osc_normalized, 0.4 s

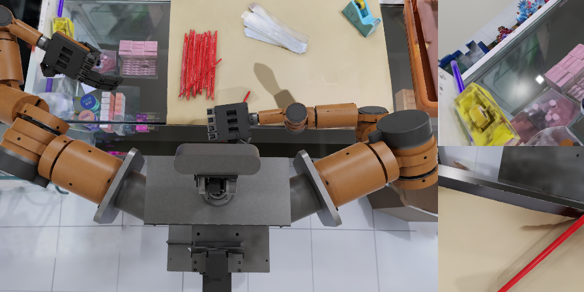R 178 -12 5, 6 -4 -100, -50 -87 0, 5, tips -97 -84 138, -81 -92 136, -51 -98 129, -37 -90 42, -19 -109 35. L 439 511 90, 57 1 -82, 2 -100 0, 151, tips -94 46 167, -183 207 115, -160 232 111, -37 90 43, -19 109 34. Camera -146 -6 1270, 22 1 -98, 1 -100 0

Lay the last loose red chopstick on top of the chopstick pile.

[0.003, -0.003, 0.071, 0.001, 0.000, 0.001, 0.94, 0.000, 0.000, 0.000, 0.000, 0.000, 0.000, 0.000, 0.000, 0.000, 0.000, 0.000, 0.000, 0.000, 0.000, 0.000, 0.000, 0.000, 0.000, 0.000, 0.000, 0.000, -1.00, 0.000, 0.000, 0.000, 0.000, 0.000, 0.000, 0.000, 0.000, 0.000, 0.000, 0.000, 0.000, 0.000, 0.000, 0.000]
